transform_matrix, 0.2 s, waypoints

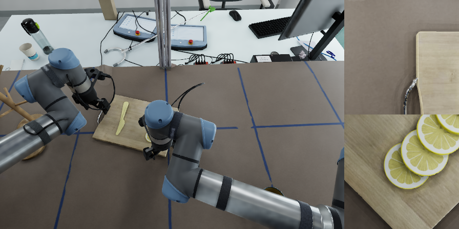R 485 12 30, 0 0 -100, 47 -88 0, 88. L 692 308 42, 0 0 -100, -32 -95 0, 88. Camera 230 -11 759, 51 -2 -86, -5 -100 0
right matrix: 0.883 0.469 0.000 0.485 0.469 -0.883 0.001 0.012 0.000 -0.001 -1.000 0.030; gripper: 0.088
left matrix: 0.949 -0.315 -0.002 0.692 -0.315 -0.949 0.005 0.308 -0.003 -0.004 -1.000 0.042; gripper: 0.088

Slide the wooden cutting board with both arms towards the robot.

right matrix: 0.884 0.468 -0.001 0.485 0.468 -0.884 -0.001 0.012 -0.001 0.000 -1.000 0.029
left gripper: 0.084
